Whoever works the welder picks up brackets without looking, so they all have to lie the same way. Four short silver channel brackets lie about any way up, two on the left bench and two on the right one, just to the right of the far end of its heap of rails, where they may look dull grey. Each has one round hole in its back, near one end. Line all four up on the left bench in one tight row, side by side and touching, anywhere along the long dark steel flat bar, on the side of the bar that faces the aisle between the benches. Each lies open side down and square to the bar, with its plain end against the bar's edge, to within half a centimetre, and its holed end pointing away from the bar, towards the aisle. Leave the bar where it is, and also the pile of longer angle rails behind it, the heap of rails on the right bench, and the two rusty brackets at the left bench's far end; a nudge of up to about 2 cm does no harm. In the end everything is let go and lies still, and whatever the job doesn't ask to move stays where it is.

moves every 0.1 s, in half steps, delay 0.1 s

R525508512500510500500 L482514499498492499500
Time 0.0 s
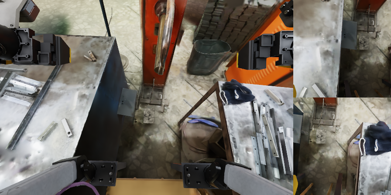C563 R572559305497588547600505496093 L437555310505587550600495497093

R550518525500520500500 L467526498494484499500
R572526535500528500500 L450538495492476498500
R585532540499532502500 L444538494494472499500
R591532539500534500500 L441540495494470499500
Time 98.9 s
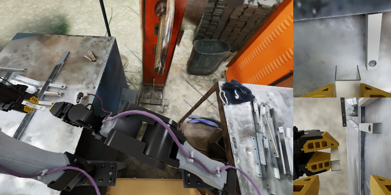C563 R406617295405506531503600492047 L379616300508600503517495598018

R504432505509500512500 L475538488499486511500
R504436505509500509500 L476528489499490511500
R503442506507500508500 L479526493500492509500
R503460506505500507500 L481526494498494508500
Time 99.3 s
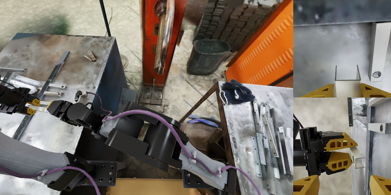C563 R406610296405501531499600495047 L378620300506600504514495599018

R503488504 L482530492496496507500
R502512501 L483532490496496507500
R501520498 L483536489495496504500
R499518497 L485536490495496504500
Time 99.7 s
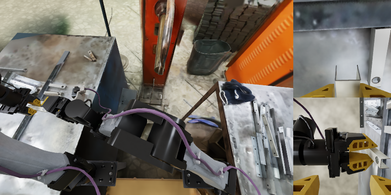C563 R406606296405498531496600497047 L377621300505600505513494599018

R499516497 L485532490495496504500
R498516499 L488530489494496503500
R498514499 L489528487494496503500
R498514499 L489528487495496502500
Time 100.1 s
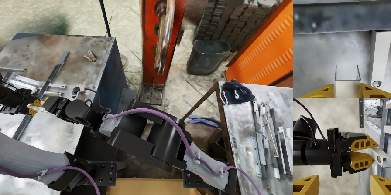C563 R406606296405498531496600496047 L377622300504600506513494599018

R498514499 L489528487495496502500
R498514499 L489526487493496501500
R498514499 L492524489493496501500
R498514499 L495520493495498502500
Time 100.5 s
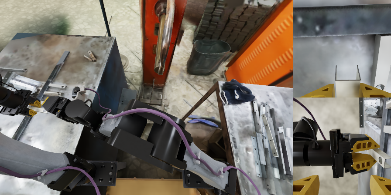C563 R406606296405498531496600496047 L376623299503600505512495599018

R498514499 L497514496
R500514500 L499506497
R500512500
R498512499
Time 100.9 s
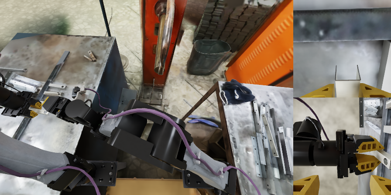C563 R406606296405498531496600496047 L375625299502600503512496599018

R500512500
R498510499
R498506499
hold
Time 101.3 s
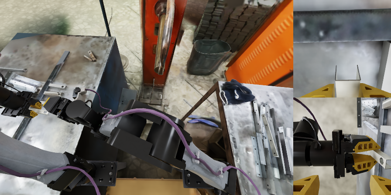C563 R406608296405499531498600496047 L375625299502600503512496599018

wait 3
R500496500
hold
R500496500
R498496499
hold
L502510501496500486500
R499496502 L502518501494502474500
L502522501495502463500
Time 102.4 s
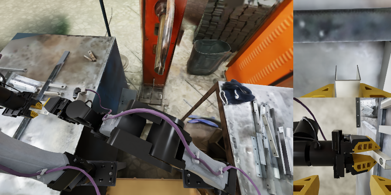C563 R406608296405499531498600496047 L375628298506600500511499599018

L503514502498502462500
L512500502501502466500
L513494505502504471500
L510494506502504471500
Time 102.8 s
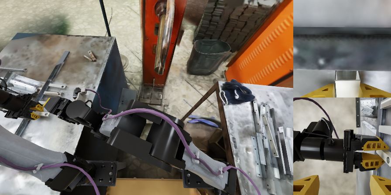C563 R406608296405499531498600496047 L373632298520598498509500600018

L509496505503504474500
R500496500 L503496506504504481500
L499498506502504488500
L499500506503504490500
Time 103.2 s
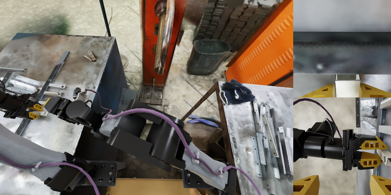C563 R406608296405499531498600496047 L373632298527596497509500600018

R500496500 L499500506504504493500
L499500506505502496500
R500496500 L499500506505502496500
L499500506505502496500
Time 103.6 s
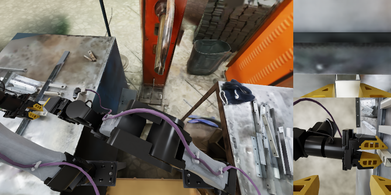C563 R406608296405499531498600496047 L373632298529596497510500600018

L499500506505502496500
L499500506
L499500506
L499502506
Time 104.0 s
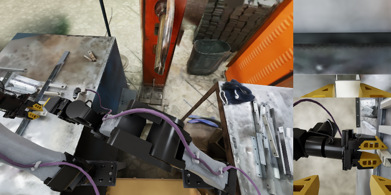C563 R406608296405499531498600496047 L373632298530595498510499599018

L499502506
L500502504
L500502504
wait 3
L499502502500500500514
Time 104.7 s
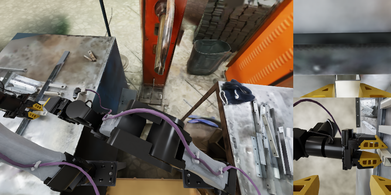C563 R406608296405499531498600496047 L373632298531595499510498599018

L499502502500500500514
L499500502500500500510
hold
hold
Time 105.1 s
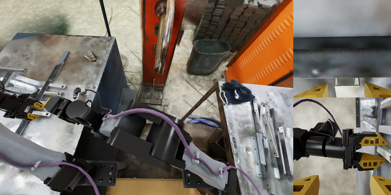C563 R406608296405499531498600496047 L373632298531595499510498599031

hold
L500490500
L500484500
L498472499
L501460498
L503438495500500500500
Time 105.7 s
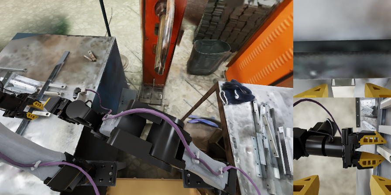C563 R406608296405499531498600496047 L371631300529596501510496599031

L509418489
L517410491506500506540
L518404496514498517540
L529426498521498523540
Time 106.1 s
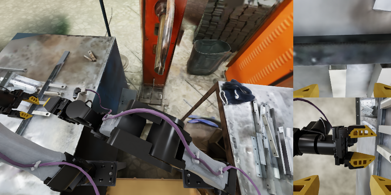C563 R406608296405499531498600496047 L370625301527596502510495599070

L526448503526496528523
L517470510523496524514
L509484517521496523500
L508486518521496523500
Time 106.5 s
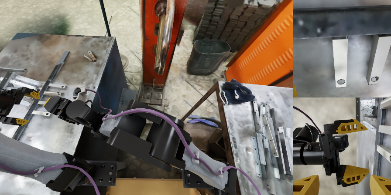C563 R406608296405499531498600496047 L374621300518598511510487599093

L512482516523496524500
L506472515520496522500
L502470517520496522500
L503474515521496521500
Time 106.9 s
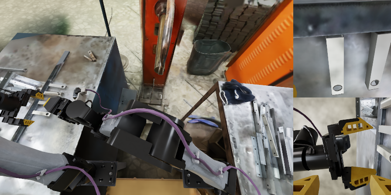C563 R406608296405499531498600496047 L376623300511598518511481598093

L509478509516496516500
L506472510513496514500
L499468513511498513500
L501468510509498512500
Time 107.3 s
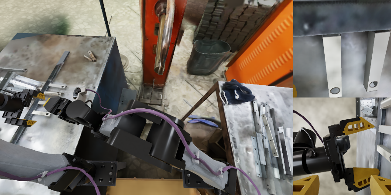C563 R406608296405499531498600496047 L376623301508597522511478597093

L503470506509498509500
L505470503507498508500
L503472502505498507500
L503480502
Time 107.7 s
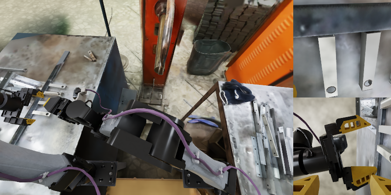C563 R406608296405499531498600496047 L377620301505597524511475596093

L503494499
L502502497
L502504497
L501504498
